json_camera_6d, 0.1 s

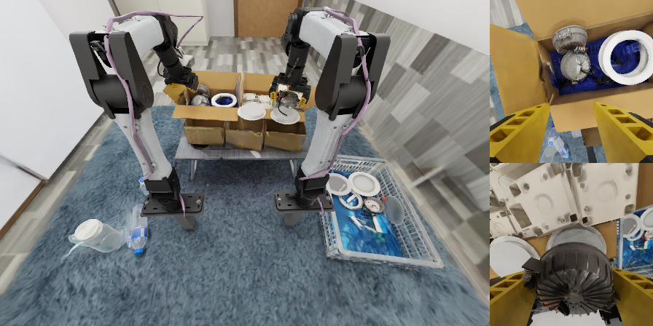R 164 -238 631, 1 57 82, 94 28 -20, 87. L -243 -310 677, 4 25 97, 97 21 -10, 60. Camera 799, 2 -61 -79
{"right": {"position": [0.164, -0.238, 0.631], "rotation": [0.338, -0.775, 0.534, 0.941, 0.275, -0.197], "gripper": 0.087}, "left": {"position": [-0.243, -0.310, 0.677], "rotation": [0.225, -0.946, 0.233, 0.974, 0.208, -0.095], "gripper": 0.060}}

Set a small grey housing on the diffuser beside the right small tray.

{"right": {"position": [0.164, -0.238, 0.631], "rotation": [0.338, -0.775, 0.534, 0.941, 0.275, -0.197], "gripper": 0.080}, "left": {"position": [-0.234, -0.322, 0.676], "rotation": [0.202, -0.962, 0.181, 0.975, 0.180, -0.129], "gripper": 0.060}}
